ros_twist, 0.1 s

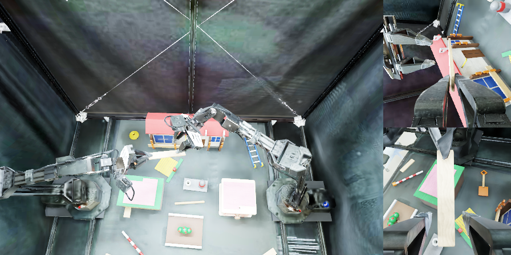R 146 53 314, -37 63 -68, 92 36 -16, 38. L 103 153 316, 28 -86 -43, -29 35 -89, 5. Camera -216 4 1238, 43 -1 -90, 2 -100 2

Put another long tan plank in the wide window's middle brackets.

right_twist: {linear: {x: 0.000, y: 0.004, z: 0.006}, angular: {x: 0.00, y: 0.00, z: 0.00}}
right_gripper: {position: 0.038}
left_twist: {linear: {x: 0.000, y: 0.000, z: 0.000}, angular: {x: 0.00, y: 0.00, z: 0.00}}
left_gripper: {position: 0.000}
